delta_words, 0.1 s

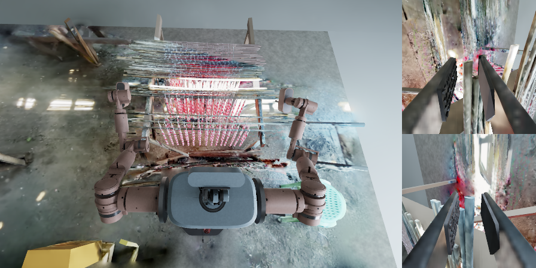R 557 1212 742, 3 82 57, -2 57 -82, 22. L -466 1184 755, -4 81 58, 9 -57 81, 22. Camera 1908, 2 93 36, 100 -2 0

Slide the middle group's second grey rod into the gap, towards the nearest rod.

R down 1 away 1 close 1 L down 2 away 1 tipaway 0
